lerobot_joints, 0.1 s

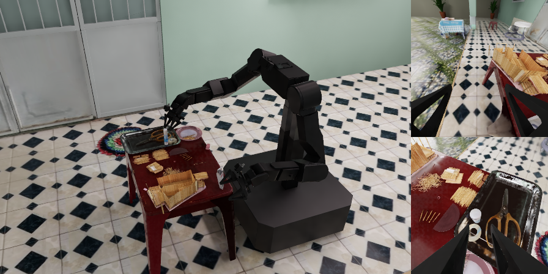R joints -23 41 23 -85 -46 15 49, 518 -284 97, 62 35 -70, 50 -87 1, 40. L joints -6 -17 14 110 23 -7 -39, 422 334 129, 93 -2 -36, -1 -100 3, 99. Camera 910 1424 1223, -28 -78 -56, -94 34 0
{"right_j1.pos": -23.3, "right_j2.pos": 40.8, "right_j3.pos": 23.0, "right_j4.pos": -85.3, "right_j5.pos": -45.9, "right_j6.pos": 15.5, "right_j7.pos": 48.7, "right_grip.pos": 40, "left_j1.pos": -6.2, "left_j2.pos": -17.0, "left_j3.pos": 14.3, "left_j4.pos": 109.9, "left_j5.pos": 22.5, "left_j6.pos": -7.3, "left_j7.pos": -38.6, "left_grip.pos": 99}

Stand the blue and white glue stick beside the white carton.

{"right_j1.pos": -24.7, "right_j2.pos": 38.1, "right_j3.pos": 24.9, "right_j4.pos": -81.7, "right_j5.pos": -44.0, "right_j6.pos": 16.0, "right_j7.pos": 47.2, "right_grip.pos": 39, "left_j1.pos": -6.2, "left_j2.pos": -17.0, "left_j3.pos": 14.3, "left_j4.pos": 109.9, "left_j5.pos": 22.5, "left_j6.pos": -7.3, "left_j7.pos": -38.6, "left_grip.pos": 99}
